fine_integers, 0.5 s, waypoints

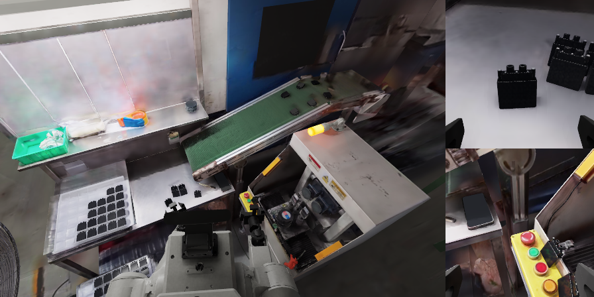R 453 -245 158, 94 1 -35, 1 -100 -2, 89. L 550 235 13, 80 47 -37, 51 -86 0, 89. Camera -91 -51 1324, 65 -4 -76, -6 -100 0
45264,-24543,15783,-25693,73,-17770,8930,55047,23546,1346,-22977,-6258,-15580,8938

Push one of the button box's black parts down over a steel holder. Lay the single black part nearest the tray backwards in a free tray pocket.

46423,-34006,8450,-25902,2291,-12056,8930,55251,23948,908,-22847,-6484,-15462,8923
